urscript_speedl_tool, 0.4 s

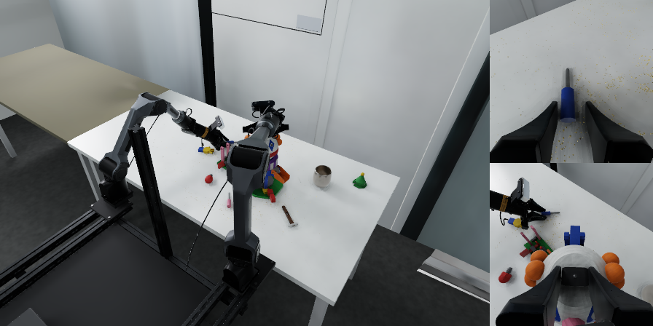R 74 692 1026, -5 72 69, 100 0 8, 30. L -81 933 1294, 75 62 25, 27 6 -96, 31. Camera 948, 0 63 77, 100 -1 0

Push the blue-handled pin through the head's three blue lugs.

speedl(in_tool([0.000, 0.000, 0.000, 0.00, 0.00, 0.00]), a=5) # right
rq_move(213) # right
speedl(in_tool([-0.004, -0.003, 0.001, 0.01, 0.00, -0.01]), a=5) # left
rq_move(171) # left
